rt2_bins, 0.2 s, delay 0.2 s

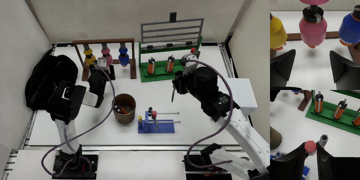R 291 -152 270, 82 42 -38, 46 -89 1, 20. L 487 193 105, 99 -7 -8, -7 -100 1, 73. Camera -178 14 954, 52 1 -85, 0 -100 -2

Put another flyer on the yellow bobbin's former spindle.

0 144 126 132 128 127 111 255 128 128 128 128 128 128 32
